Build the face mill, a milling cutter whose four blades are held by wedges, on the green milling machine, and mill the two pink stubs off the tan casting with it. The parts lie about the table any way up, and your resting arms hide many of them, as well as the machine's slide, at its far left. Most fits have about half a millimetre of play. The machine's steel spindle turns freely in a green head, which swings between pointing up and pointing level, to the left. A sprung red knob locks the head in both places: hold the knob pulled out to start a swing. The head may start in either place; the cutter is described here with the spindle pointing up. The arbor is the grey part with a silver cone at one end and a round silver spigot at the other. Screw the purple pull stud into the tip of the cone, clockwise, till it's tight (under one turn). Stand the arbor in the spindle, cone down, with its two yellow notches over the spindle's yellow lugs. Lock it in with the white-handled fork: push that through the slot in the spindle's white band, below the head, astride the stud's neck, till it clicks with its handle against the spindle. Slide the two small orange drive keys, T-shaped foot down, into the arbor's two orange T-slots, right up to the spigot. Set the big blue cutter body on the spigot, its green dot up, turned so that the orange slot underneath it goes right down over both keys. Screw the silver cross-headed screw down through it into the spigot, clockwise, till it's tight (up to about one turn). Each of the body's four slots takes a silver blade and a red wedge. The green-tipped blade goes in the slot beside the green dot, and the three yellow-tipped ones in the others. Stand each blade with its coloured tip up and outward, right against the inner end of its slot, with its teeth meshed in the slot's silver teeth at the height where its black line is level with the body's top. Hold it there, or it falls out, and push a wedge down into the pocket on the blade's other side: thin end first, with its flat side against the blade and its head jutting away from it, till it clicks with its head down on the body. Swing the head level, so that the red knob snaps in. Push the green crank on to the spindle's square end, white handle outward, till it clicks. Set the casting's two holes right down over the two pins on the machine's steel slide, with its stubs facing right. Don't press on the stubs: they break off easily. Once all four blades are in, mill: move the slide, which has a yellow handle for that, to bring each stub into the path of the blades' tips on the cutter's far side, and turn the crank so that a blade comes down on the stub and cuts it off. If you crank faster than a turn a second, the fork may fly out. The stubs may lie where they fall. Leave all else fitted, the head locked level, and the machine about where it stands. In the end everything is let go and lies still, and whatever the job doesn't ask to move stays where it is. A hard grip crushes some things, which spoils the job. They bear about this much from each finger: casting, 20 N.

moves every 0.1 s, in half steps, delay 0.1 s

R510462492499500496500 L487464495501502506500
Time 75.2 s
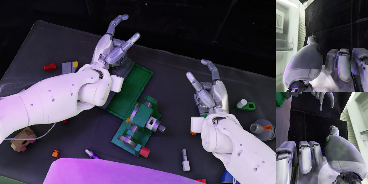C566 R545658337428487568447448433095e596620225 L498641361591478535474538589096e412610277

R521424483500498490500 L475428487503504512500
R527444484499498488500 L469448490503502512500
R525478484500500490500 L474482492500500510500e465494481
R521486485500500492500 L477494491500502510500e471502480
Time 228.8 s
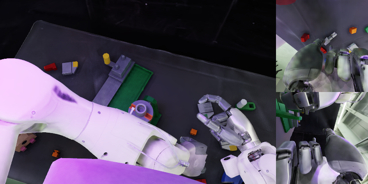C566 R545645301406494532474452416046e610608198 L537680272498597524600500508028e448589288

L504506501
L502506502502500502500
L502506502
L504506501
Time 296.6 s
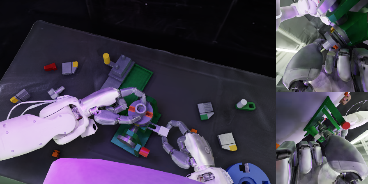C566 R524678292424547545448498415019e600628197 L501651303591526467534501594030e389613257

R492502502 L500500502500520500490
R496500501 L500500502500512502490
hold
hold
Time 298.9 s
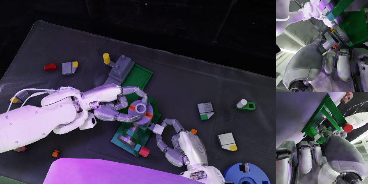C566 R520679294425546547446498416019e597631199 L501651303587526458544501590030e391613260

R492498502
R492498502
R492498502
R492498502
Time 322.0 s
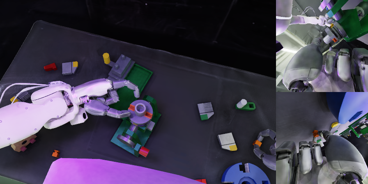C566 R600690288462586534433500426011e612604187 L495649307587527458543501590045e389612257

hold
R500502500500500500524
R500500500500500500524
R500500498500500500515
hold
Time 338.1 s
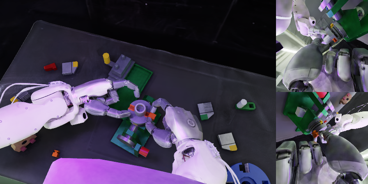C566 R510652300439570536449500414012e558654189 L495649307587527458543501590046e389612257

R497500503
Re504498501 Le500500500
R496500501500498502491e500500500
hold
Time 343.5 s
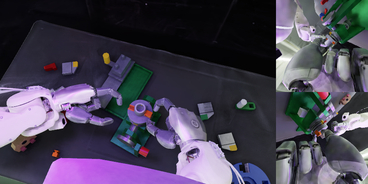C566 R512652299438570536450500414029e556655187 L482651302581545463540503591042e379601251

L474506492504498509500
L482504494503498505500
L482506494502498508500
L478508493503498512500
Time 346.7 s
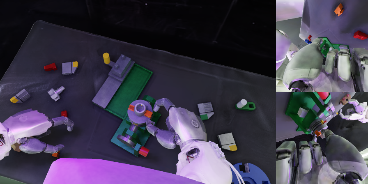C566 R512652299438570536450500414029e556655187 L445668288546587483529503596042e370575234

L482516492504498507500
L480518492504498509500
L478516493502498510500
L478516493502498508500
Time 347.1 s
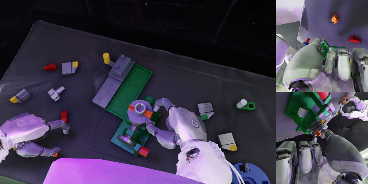C566 R512652299438570536450500414029e556655187 L441671286541590486527503596042e370574233

L480516492504498507500
L482516494504498507500
L484514493502500508500
L487514495501500506500
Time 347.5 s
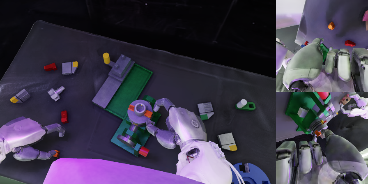C566 R512652299438570536450500414029e556655187 L437675284536593488526502597042e370574232

L487514495501498506500
L488512494
L491512496501500504500
L493512495501500506500
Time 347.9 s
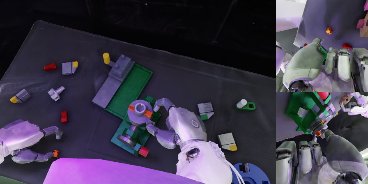C566 R512652299438570536450500414029e556655187 L434677283533594489525502597042e370573233

L493510495
L493508497500500502500
L495508497503500503500
L495508497
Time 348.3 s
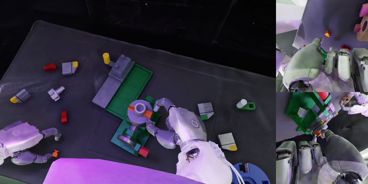C566 R512652299438570536450500414029e556655187 L432679283529595490525502597042e370574233

L495506497
L495506497500498502500
L497506497
L498504498
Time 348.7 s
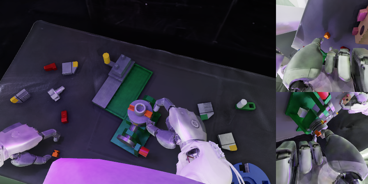C566 R512652299438570536450500414030e556655187 L431681282528596491524502597042e370574233

L496506499500500502500
L495506497
L495506497500500502500
L496506499
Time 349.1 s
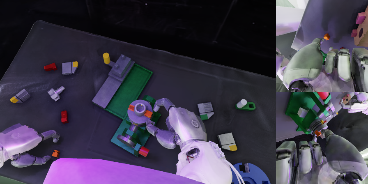C566 R512652299438570536450500414030e556655187 L431682282527596492524502597042e370574233

L498504498500500502500
L498504498501500504500
L495506497
L498504498
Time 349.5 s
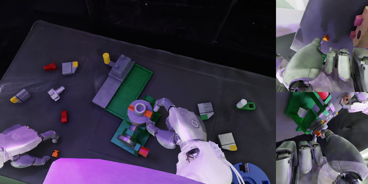C566 R512652299438570536450500414030e556655187 L430683281525597492524502597042e370575233

hold
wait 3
L503506497
L507510496
L507512496
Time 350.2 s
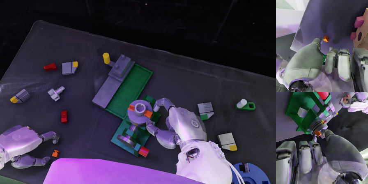C566 R512652299438570536450500414030e556655187 L430684281525597492524502597042e370576234

L505510497
L506508499
L506508499
L505508497
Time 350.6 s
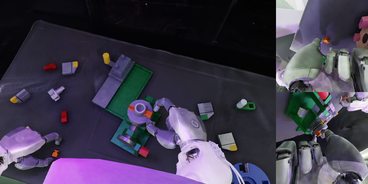C566 R512652299438570536450500414030e556655187 L431686281525597492524502597042e370578234

L505508497500502500500
L504506499
L502504500
L502504498
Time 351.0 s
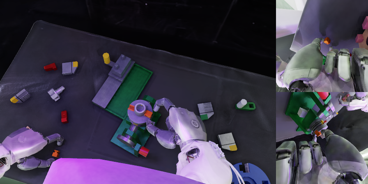C566 R512652299438570536450500414030e556655187 L432687280525597492525502597042e370579235

L502506498
L502508500
L502506500
L502506500
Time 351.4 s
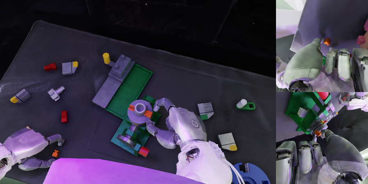C566 R512652299438570536450500414030e556655187 L433688280525597492525502597042e371580236

L502508500
L502508500
L502506500
L502506500
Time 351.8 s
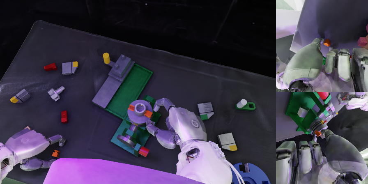C566 R512652299438570536450500414030e556655187 L433690280525597492525502597042e371581236

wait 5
L500502500
hold
L500502500
L500504500
L500504500
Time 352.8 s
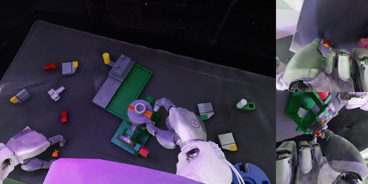C566 R512652299438570536450500414030e556655187 L433691280525597492525502597042e371582236

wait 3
L500498500
L500496498
hold
hold
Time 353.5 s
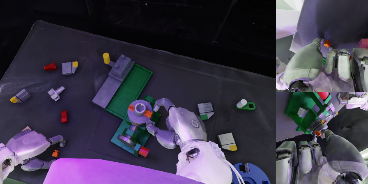C566 R512652299438570536450500414030e556655187 L433691280525597492525502597042e371582236

hold
L498500500500500500460
L498500500500500500460
L500500498500500500486
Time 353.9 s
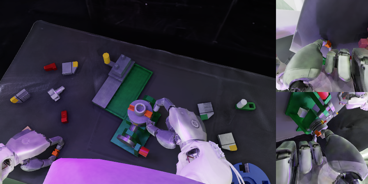C566 R512652299438570536450500414030e556655187 L433691280525597492525502597016e371582236

L500500498500500500486
L500500500500500500486
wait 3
L499462515503504505490
L500424527505506511490
L498446529507506511490
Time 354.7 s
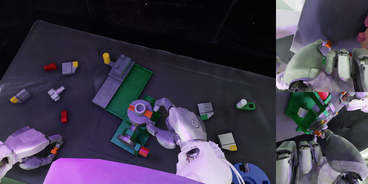C566 R512652299438570536450500414030e556655187 L433685281522597493527501596016e370579235

L500478527506508509490
L502490526504508509490
L502490526504506509490
L502490526506506509490
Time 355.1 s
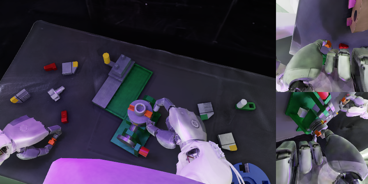C566 R512652299438570536450500414030e556655187 L433679287514599495532500595016e370576234

L501492522506506509490
L505492521504506507490
L510492525506506507490
L512494526506506507490
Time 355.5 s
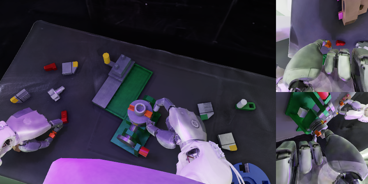C566 R512652299438570536450500414030e556655187 L433678292508600498535499594016e370577235

L512494526506506507490
L512492524506506507490
L512492524506506507490
L508496519505504505490
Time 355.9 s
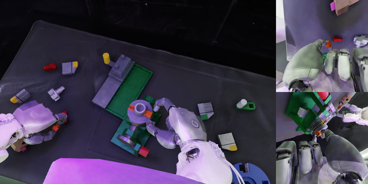C566 R512652299438570536450500414030e556655187 L436676298502600503540497591016e371580237

L514496515503504503490
L518494518505504503490
L522494518504504501490
L520494518504504501490
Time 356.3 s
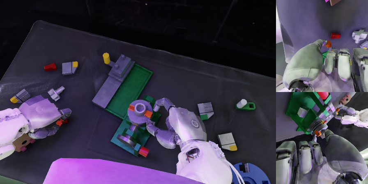C566 R512652299438570536450500414030e556655187 L439675301499600506543495590016e371583239

L520492518505506503490
L522492518505506503490
L522494518505504503490
L518496515
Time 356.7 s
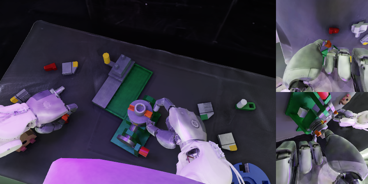C566 R512652299438570536450500414030e556655187 L443674305497600509547493588016e372587241

L520494514504502499490
L523494513504504499490
L523494513504504499490
L525494513
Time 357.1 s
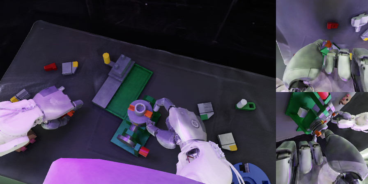C566 R512652299438570536450500414030e556655187 L447673308497599512548491587016e373589243

L525494513504502499490
L526492515
L524492515504502501490
L521494512
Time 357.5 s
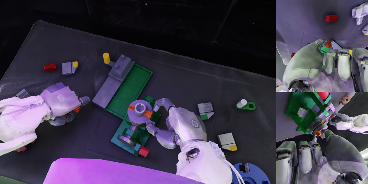C566 R512652299438570536450500414030e556655187 L453671311498599514550489586016e375593246

L521494510503502497490
L525492511
L525492511503500497490
L525492511
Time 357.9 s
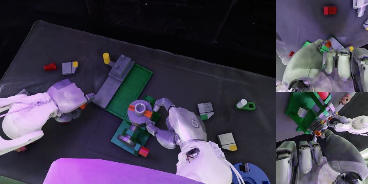C566 R512652299438570536450500414030e556655187 L458670313499599517550486585016e377596248

L525492511503500497490
L527492512
L525492513503500497490
L523492509
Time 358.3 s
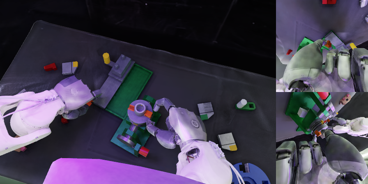C566 R512652299438570536450500414030e556655187 L463669316500598519550483585016e379599251

L522492507503500495490
L525492509503498495490
L525492511503498495490
L525490511503498495490
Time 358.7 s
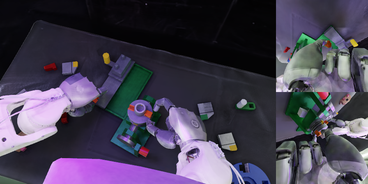C566 R512652299438570536450500414030e556655187 L468667317503598521549480585016e381601253

L526490508501498494490e512502516
L526490508501498494490e512504516
L525488513503496495490
L522494507
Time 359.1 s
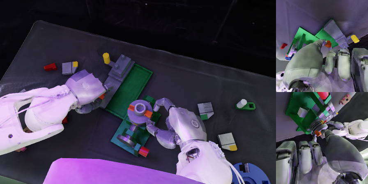C566 R512652299438570536450500414030e556655187 L473665320507597522546477586016e383603256

L520492508501496494490
L521490514502494491490
L523490513502492491490
L525490511500492492490
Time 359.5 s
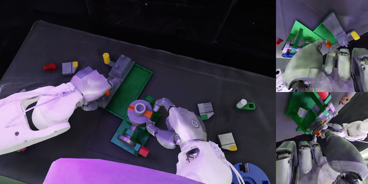C566 R512652299438570536450500414030e556655187 L477663322510597524542474587016e385605257

L523490513500492492490
L521490512500492492490
L514492517497486488490
L509492523497478484490
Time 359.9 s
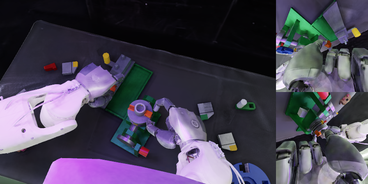C566 R512652299438570536450500414030e556655187 L482661325515596524534472590016e388608259

L506494517497482488490
L495500513495480489490e504524489
L484502518493474485490e502526483
L488506509494482491490
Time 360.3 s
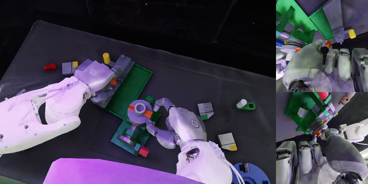C566 R512652299438570536450500414030e556655187 L481660329520595524515472595016e389612258

L486508503495488495490
L480510502494484493490
L474512504494482493490
L478510503495486495490e504546464
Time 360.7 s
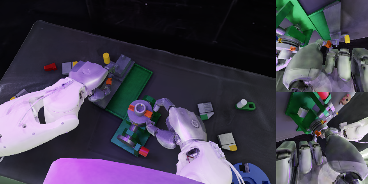C566 R512652299438570536450500414030e556655187 L477662330523595523502476597016e389615256

L479516499493488497490
L480518494493488497490
L477516497493488497490
L478518495493488495490
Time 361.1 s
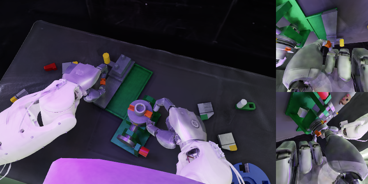C566 R512652299438570536450500414030e556655187 L472665330523595521492480598016e390623248

L477514497495488497490
L483514498496492499490
L483514498495492497490
L479514497495490497490e512526471
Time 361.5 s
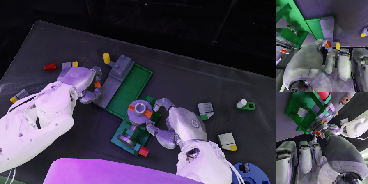C566 R512652299438570536450500414030e556655187 L468668330523595520484484597016e392629242

L478516495494490499490e515530468
L478516495493490497490
L479514497495490497490
L477514497496490499490
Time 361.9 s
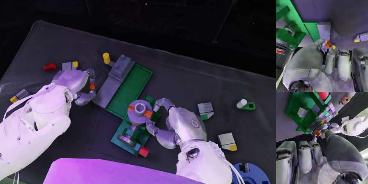C566 R512652299438570536450500414030e556655187 L463671329523596517476488596016e394633237

L483512496496494499490
L483512498496494499490
L479514499496490499490e526528472
L479514497495490497490e531532466
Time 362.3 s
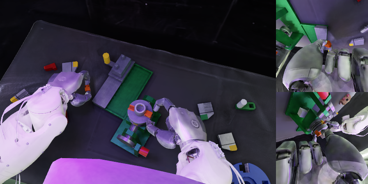C566 R512652299438570536450500414030e556655187 L458673329523596516470491595016e396635233

L482516494493490495490
L479516497496490499490
L481514496496492499490
L481512496496492499490e531524475
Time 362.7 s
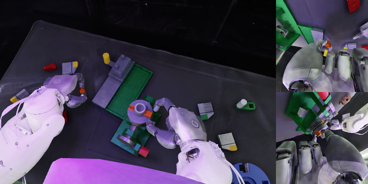C566 R512652299438570536450500414030e556655187 L454677328523596514463495593016e400640228

L485514497498494498490e539530473
L493516495497496497490
L491512498498496498490
L494512499498496498490
